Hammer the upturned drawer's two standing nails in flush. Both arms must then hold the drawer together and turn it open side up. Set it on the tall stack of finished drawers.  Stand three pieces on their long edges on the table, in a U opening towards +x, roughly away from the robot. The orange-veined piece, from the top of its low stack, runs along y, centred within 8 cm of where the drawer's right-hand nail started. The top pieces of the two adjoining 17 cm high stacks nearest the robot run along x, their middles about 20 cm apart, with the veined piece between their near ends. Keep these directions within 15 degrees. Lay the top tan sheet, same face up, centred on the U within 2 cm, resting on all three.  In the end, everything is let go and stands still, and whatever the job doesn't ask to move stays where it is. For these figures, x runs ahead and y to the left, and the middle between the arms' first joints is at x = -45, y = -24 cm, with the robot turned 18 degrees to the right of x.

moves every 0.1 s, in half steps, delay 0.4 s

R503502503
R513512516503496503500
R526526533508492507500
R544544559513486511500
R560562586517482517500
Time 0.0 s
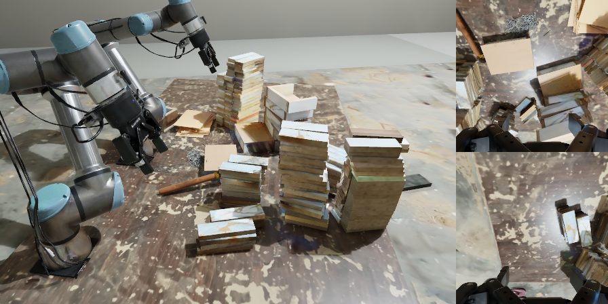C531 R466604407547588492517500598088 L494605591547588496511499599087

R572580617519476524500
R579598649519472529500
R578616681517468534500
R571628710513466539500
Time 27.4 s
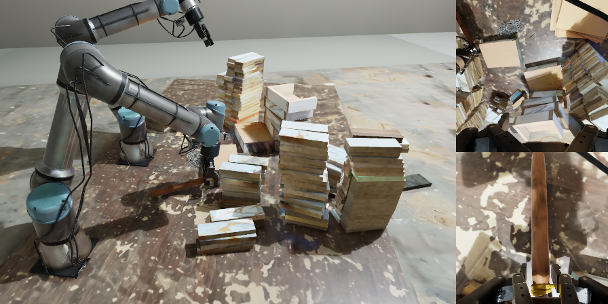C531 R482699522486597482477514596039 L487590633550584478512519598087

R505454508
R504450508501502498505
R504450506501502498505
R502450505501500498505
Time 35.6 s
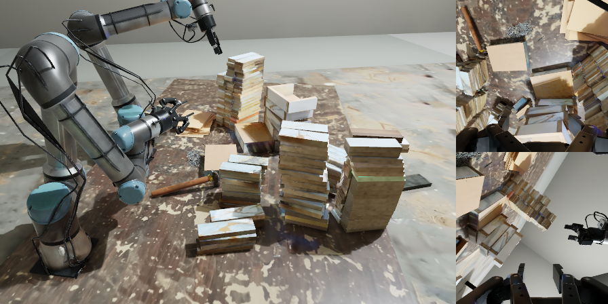C531 R468623537558500582452419534044 L499601626536588470510528595087

L581652353502506558500
L577692311508508569500
L553648353508506552500
L544690309518508566500
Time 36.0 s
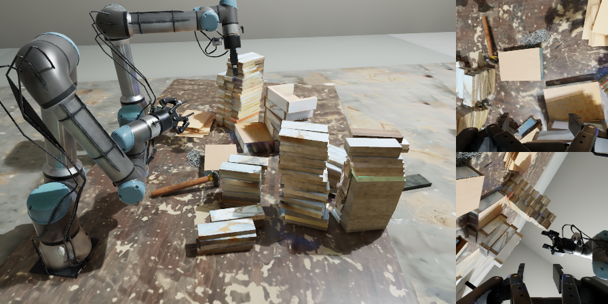C531 R469623537558500582452419534044 L518623607506593463503537593087

L527648352515506551500
L514686313524508560500
L505642357521506546500
L487674329529510554500
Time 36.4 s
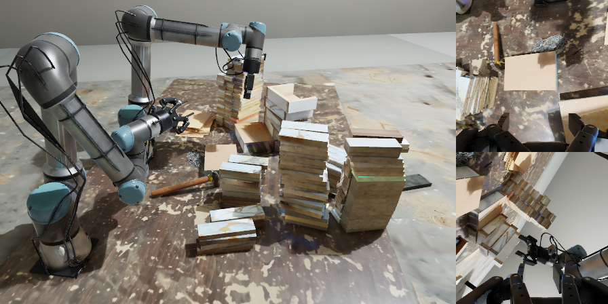C531 R469623537558500582452419534044 L526641589483592465497535594087

L468692317537512556500
L470656352531510544500
L457660354535510543500
L453642374534510536500
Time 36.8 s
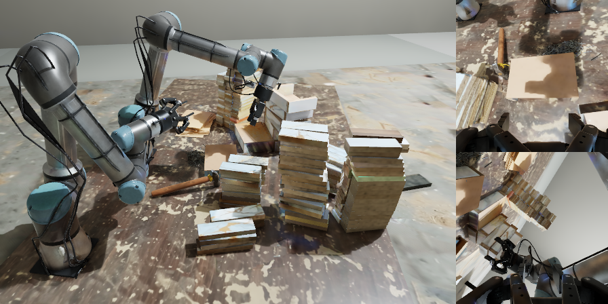C531 R468623537558500582452419534044 L529661569461588473492526596087

L457616398527508529500
L467582428520506520500
L480550456513504511500
L489526477506502507500
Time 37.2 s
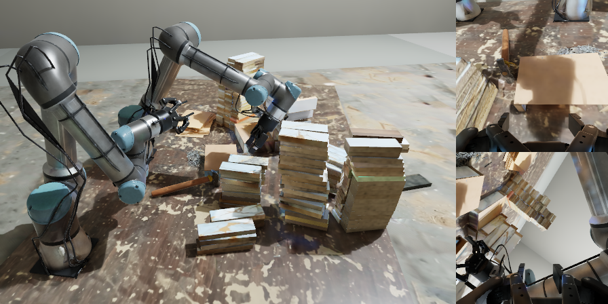C531 R468623537558500582452419534044 L525681550443581487493511599087

L495514490
L498506495
L499504497
hold
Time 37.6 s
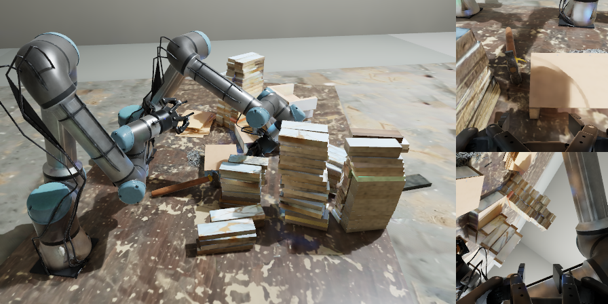C531 R468623537558500582452419534044 L521692540435576496495501600087

hold
hold
hold
hold
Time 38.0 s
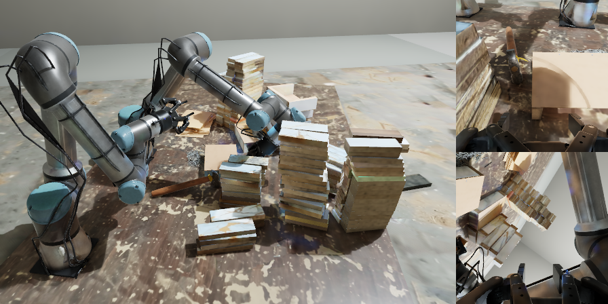C531 R468623537558500582452419534044 L521693540434575497495500600087

L496504500500500500460
L489510500500500500460
L484520498500500500460
L477526498
L474530497501502498464
L471530498501502498478
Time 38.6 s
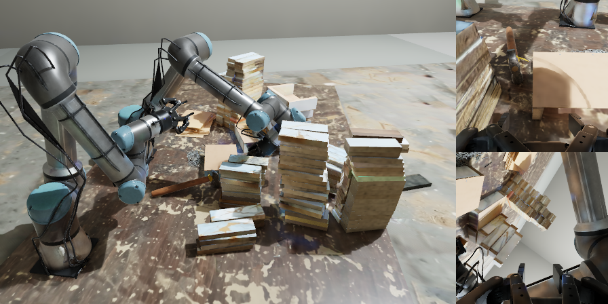C531 R468623537558500582452419534044 L520694539434575497495500600087

L471532498501502498492
L470532500
L472530500
L473528498
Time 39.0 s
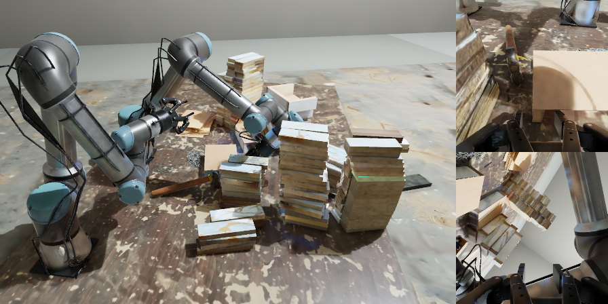C531 R468623537558500582452419534044 L518697539434575497496500600047

L481520499
L487512500
L492506499500500500460
L496502500500500500460
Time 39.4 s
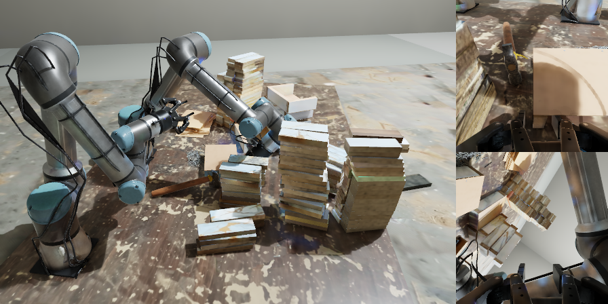C531 R468623537558500582452419534044 L515701539434575498496500600044

L498500499500500500460
hold
L500498500500500500463
L500498500500500500478
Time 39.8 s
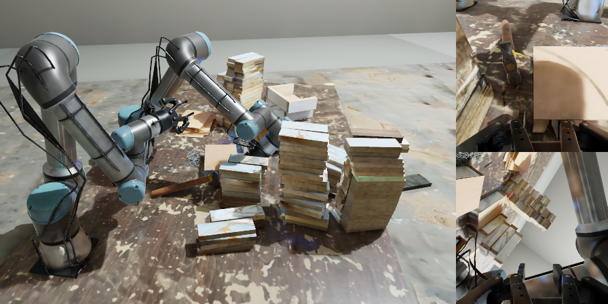C531 R468623537558500582452419534044 L513703539434575498496500600044

L500492500500500500480
L500484500500500500480
L499474502500500500480
L497466501
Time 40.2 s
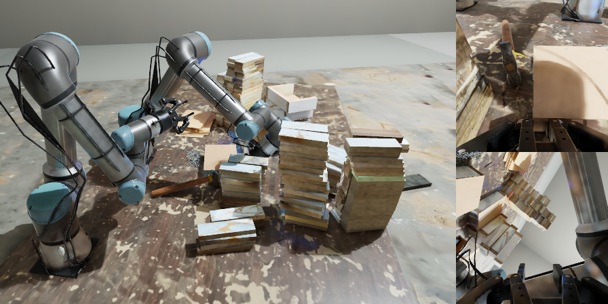C531 R468623537558500582452419534044 L512703539434575498496500600020

L498460499
L498456499
L498454499
L496454499
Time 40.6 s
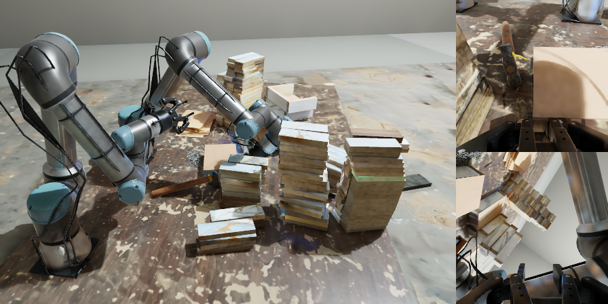C531 R468623537558500582452419534044 L512702539434575498496500600020

L496454500
L494454500
L494454500
L492454499
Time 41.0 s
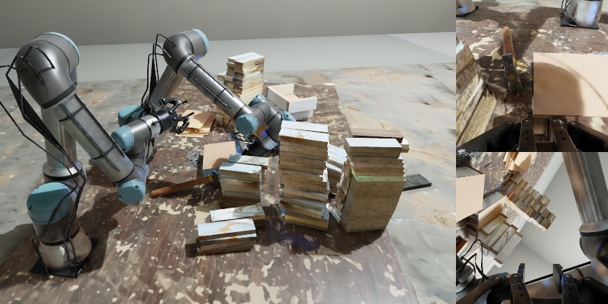C531 R468623537558500582452419534044 L512697539434575498496500600020

L490454498
L490454498
L488454498
L487454500
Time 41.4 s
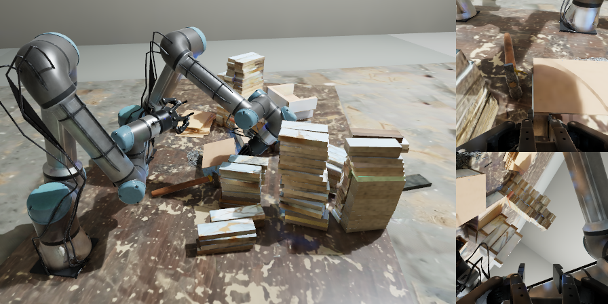C531 R468623537558500582452419534044 L511691539434575498496500600020

L487454500
L487454500
L489458500
L490462498
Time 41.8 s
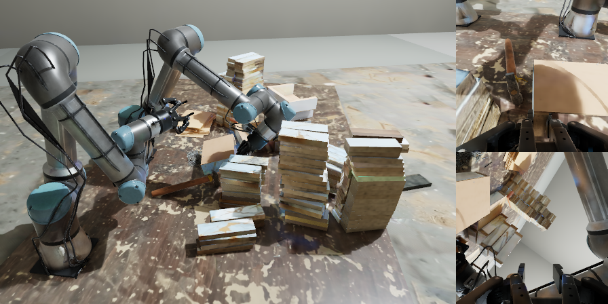C531 R468623537558500582452419534044 L510686539434575498496500600020

L492474499
L496482499
L498490499
L500494500
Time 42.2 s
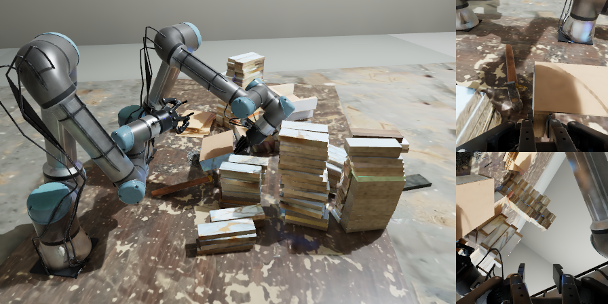C531 R468623537558500582452419534044 L508680539434575498496500600020

hold
hold
hold
hold
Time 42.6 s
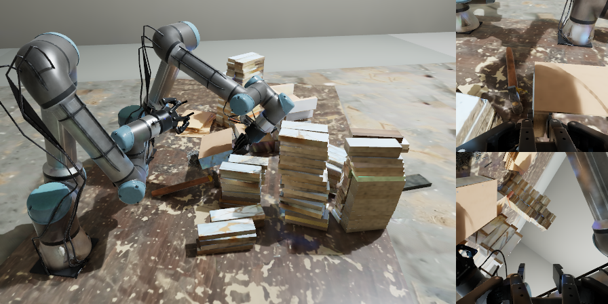C531 R468623537558500582452419534044 L507678539434575498496500600020

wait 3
L499488497500502500490
L498454489501514498490
L495400479501528496490
L488340470500548494490
L475284465501562492490
L460242470504574491490
L463290478503560493490
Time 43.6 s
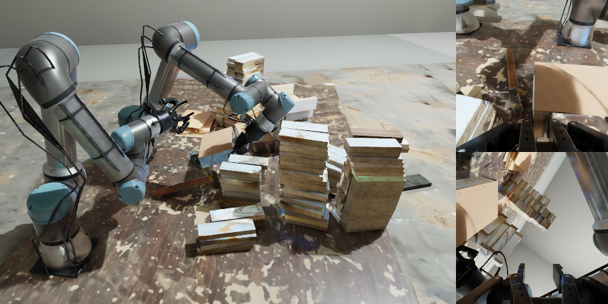C531 R468623537558500582452419534044 L508676538434575499498500600020

L451280488503562493490
L445286499502560494490
L442296506504556495490
L449330511503546497490
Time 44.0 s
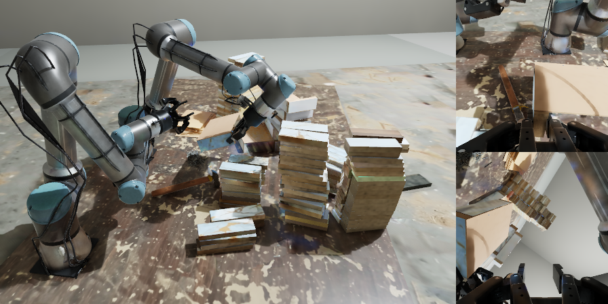C531 R468623537558500582452419534044 L505653534438577514520499598020

L464382510503532499490
L478430509501520498490
L488464504500512500490
L495484502500506500490
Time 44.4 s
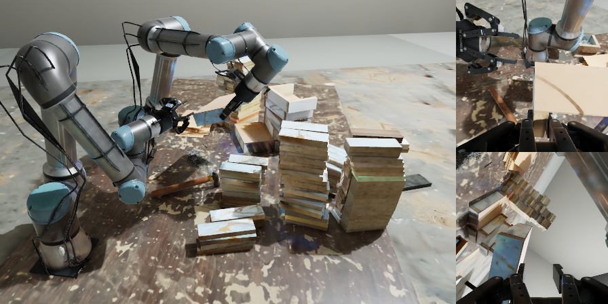C531 R468623537558500582452419534044 L499628533445579529544497590020

L497492501
hold
hold
hold
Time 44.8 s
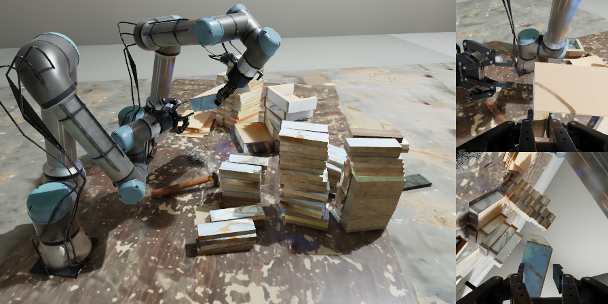C531 R468623537558500582452419534044 L496616534449579535553496585020

hold
hold
R505500504501500503540
R507498509504500508540
